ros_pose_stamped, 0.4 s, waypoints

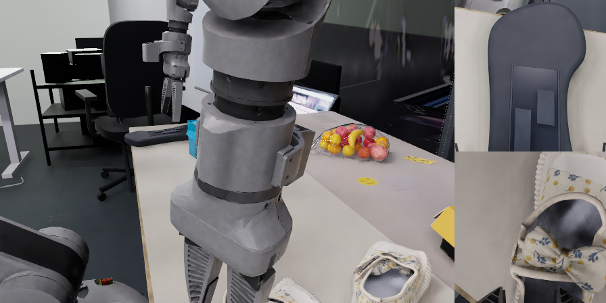R 407 -409 64, -8 16 -98, 68 -71 -17, 35. L 362 390 80, -14 -5 -99, -31 95 0, 103. Camera 372 -697 358, 14 93 -35, 99 -15 0
right_pose: {position: {x: 0.4073, y: -0.4087, z: 0.0640}, orientation: {x: -0.925, y: -0.370, z: 0.010, w: 0.090}}
right_gripper: {position: 0.0352}
left_pose: {position: {x: 0.3623, y: 0.3905, z: 0.0803}, orientation: {x: 0.155, y: -0.985, z: 0.012, w: 0.072}}
left_gripper: {position: 0.1030}

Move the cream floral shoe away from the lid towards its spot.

right_pose: {position: {x: 0.4075, y: -0.4080, z: 0.0575}, orientation: {x: -0.924, y: -0.370, z: 0.009, w: 0.092}}
right_gripper: {position: 0.0360}
left_pose: {position: {x: 0.3623, y: 0.3907, z: 0.0803}, orientation: {x: 0.155, y: -0.985, z: 0.012, w: 0.072}}
left_gripper: {position: 0.1038}
